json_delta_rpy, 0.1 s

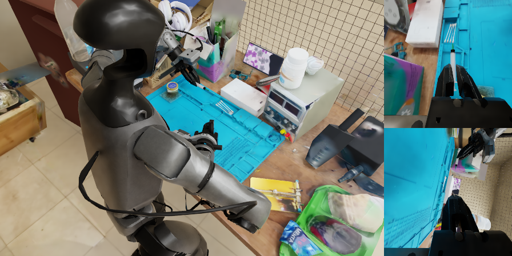R 226 -3 81, 72 64 -27, 15 24 96, 0. L 330 192 55, 23 -66 -71, -97 -21 -12, 9. Camera -145 -408 688, 40 53 -75, 79 -61 0

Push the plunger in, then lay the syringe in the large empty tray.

{"left": {"position": {"x": 1.8, "y": 1.1, "z": -4.2}, "grip": 0.00}}
